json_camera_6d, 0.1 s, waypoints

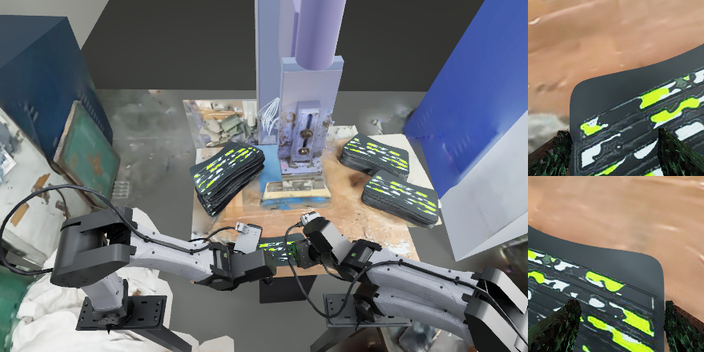R 104 196 880, -38 6 92, 90 -22 38, 59. L -39 212 873, 20 -5 98, 96 22 -18, 60. Camera 853, 0 -57 -82
{"right": {"position": [0.104, 0.196, 0.880], "rotation": [-0.224, -0.974, -0.031, 0.898, -0.218, 0.381], "gripper": 0.059}, "left": {"position": [-0.039, 0.212, 0.873], "rotation": [0.204, -0.974, -0.095, 0.959, 0.218, -0.181], "gripper": 0.060}}

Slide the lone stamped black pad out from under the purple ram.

{"right": {"position": [0.108, 0.220, 0.874], "rotation": [-0.470, -0.881, -0.053, 0.698, -0.408, 0.589], "gripper": 0.059}, "left": {"position": [-0.018, 0.247, 0.856], "rotation": [0.009, -1.000, -0.003, 0.994, 0.009, -0.110], "gripper": 0.059}}
